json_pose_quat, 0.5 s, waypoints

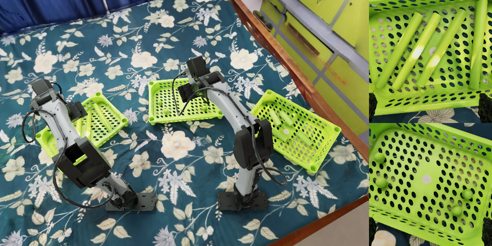R 423 -34 202, 51 20 -84, 40 -92 2, 93. L 288 465 198, 27 25 -93, 60 -80 -4, 93. Camera -154 -15 966, 48 2 -88, 0 -100 -2
{"right": {"position": [0.423, -0.034, 0.202], "rotation": [0.049, -0.937, -0.200, -0.282], "gripper": 0.093}, "left": {"position": [0.288, 0.465, 0.198], "rotation": [0.076, -0.933, -0.310, -0.167], "gripper": 0.093}}

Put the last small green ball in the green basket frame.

{"right": {"position": [0.422, -0.029, 0.209], "rotation": [0.064, -0.931, -0.211, -0.291], "gripper": 0.094}, "left": {"position": [0.292, 0.466, 0.204], "rotation": [0.064, -0.925, -0.325, -0.186], "gripper": 0.094}}
